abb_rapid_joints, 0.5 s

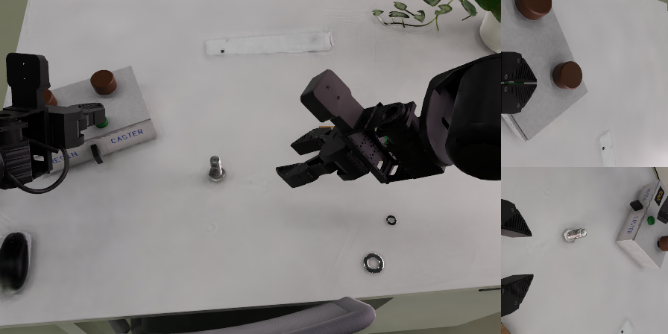R joints -66 -50 65 -111 -82 61 -6, 495 -63 122, 33 48 -81, 82 -58 0, 49. L joints -53 58 -50 -92 84 46 21, 636 287 110, 69 -15 -71, -21 -98 0, 2. Camera 147 37 767, 47 -4 -88, -8 -100 0
T_ROB_R: MoveAbsJ [-66.1,-49.8,65.0,-111.3,-81.7,60.9,-6.3], vmax, fine, tool0;
T_ROB_R: g_MoveTo 49.1;
T_ROB_L: MoveAbsJ [-52.6,58.3,-49.8,-92.2,83.6,45.5,21.0], vmax, fine, tool0;
T_ROB_L: g_MoveTo 1.6;

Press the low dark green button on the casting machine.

T_ROB_R: g_MoveTo 50.0;
T_ROB_L: MoveAbsJ [-49.1,68.2,-45.2,-109.9,98.6,45.3,34.1], vmax, fine, tool0;
T_ROB_L: g_MoveTo 49.6;
